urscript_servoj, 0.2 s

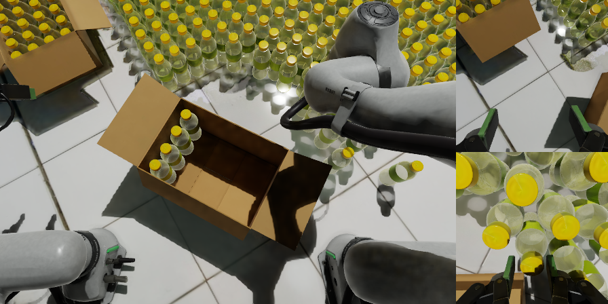R joints 1 -10 12 -146 4 135 39, 422 -282 169, -3 1 -100, -44 -90 0, 45. L joints 6 -62 7 -161 1 125 10, 343 445 370, 44 -2 -90, 3 -100 4, 90. Camera 57 -47 925, 28 3 -96, 2 -100 -3
servoj([0.0182, -0.1771, 0.2181, -2.5476, 0.0754, 2.3556, 0.6734]) # right
rq_move(129) # right
servoj([0.0999, -1.0773, 0.1265, -2.8115, 0.0123, 2.1855, 0.1728]) # left
rq_move(2) # left

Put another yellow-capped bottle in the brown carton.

servoj([0.0170, -0.1816, 0.2211, -2.5703, 0.0657, 2.3928, 0.6787]) # right
